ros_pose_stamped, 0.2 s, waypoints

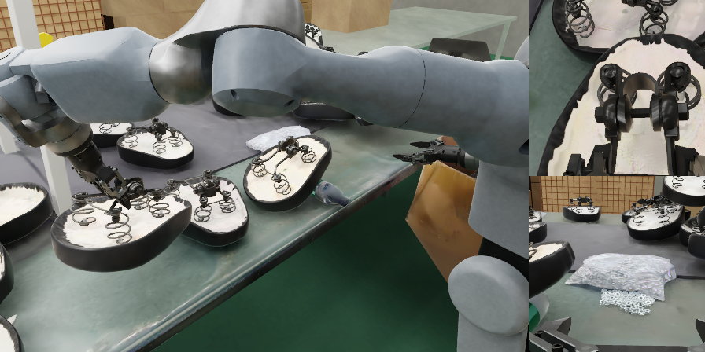R 427 -217 151, 96 13 -24, 14 -99 2, 103. L 538 577 228, 22 -35 -91, -95 -30 -12, 49. Camera -161 756 661, 69 -53 -49, -61 -79 1
right_pose: {position: {x: 0.4269, y: -0.2169, z: 0.1506}, orientation: {x: -0.785, y: -0.062, z: -0.615, w: 0.037}}
right_gripper: {position: 0.1032}
left_pose: {position: {x: 0.5382, y: 0.5766, z: 0.2278}, orientation: {x: 0.782, y: -0.586, z: 0.199, w: 0.074}}
left_gripper: {position: 0.0495}

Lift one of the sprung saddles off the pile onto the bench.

left_pose: {position: {x: 0.5427, y: 0.5870, z: 0.2118}, orientation: {x: 0.784, y: -0.579, z: 0.213, w: 0.069}}
left_gripper: {position: 0.0114}
